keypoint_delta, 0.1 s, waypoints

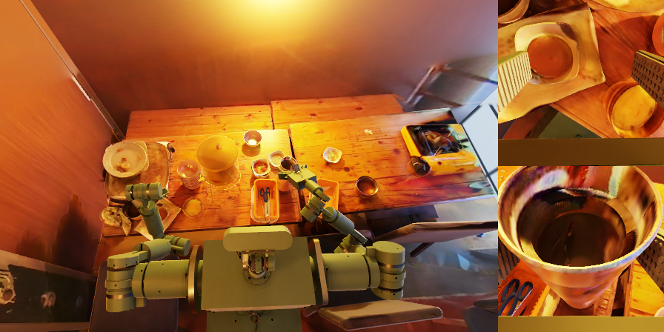R 177 1160 655, -28 62 73, 93 0 36, 76. L -440 1224 489, -3 96 27, 73 -16 66, 85. Camera 1366, 0 87 49, 100 1 0

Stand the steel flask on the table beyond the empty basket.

R499476501509499504492500495
